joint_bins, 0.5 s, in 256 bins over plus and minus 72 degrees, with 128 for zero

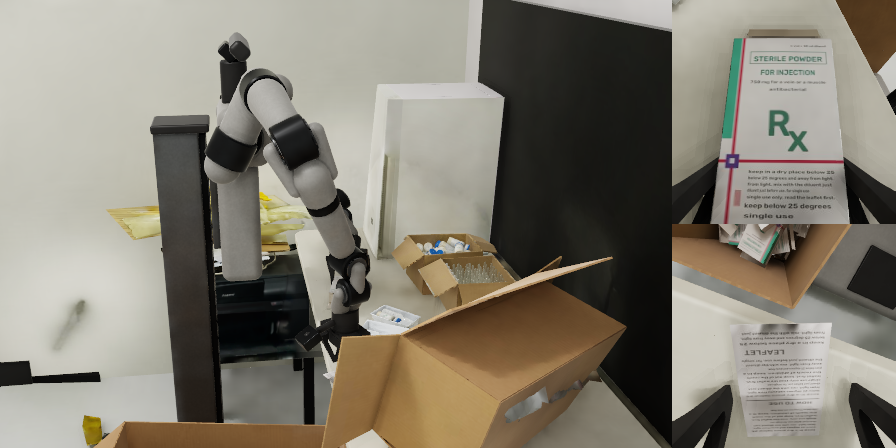R joints -63 70 -112 -100 -103 -26 -7, 182 -332 25, 0 2 -100, -39 92 2, 71. L joints -19 63 -61 -104 2 -14 -46, 256 88 20, -22 -71 -67, -96 29 1, 69. Camera -59 -1743 866, 15 93 -34, 99 -16 0

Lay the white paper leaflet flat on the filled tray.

129 128 128 128 128 128 127 207 128 128 128 128 128 128 128 189
